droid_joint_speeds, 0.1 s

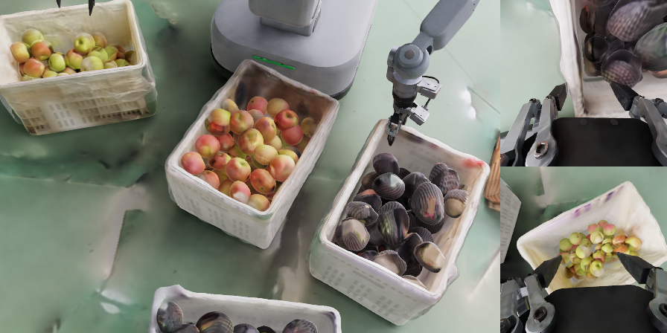R joints -55 -42 -41 106 95 0 -23, 235 -624 404, 39 -4 -92, 11 -99 9, 101. L joints -28 14 97 -123 -152 -15 -57, 234 469 261, 12 18 -98, 96 -28 7, 75. Camera 1193 262 1496, -48 -13 -86, -33 94 4

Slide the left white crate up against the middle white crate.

[0.00, 0.00, 0.00, 0.00, 0.00, 0.00, 0.00, 0.00, -0.02, -0.10, 0.01, -0.05, -0.02, -0.19, -0.09, 0.28]
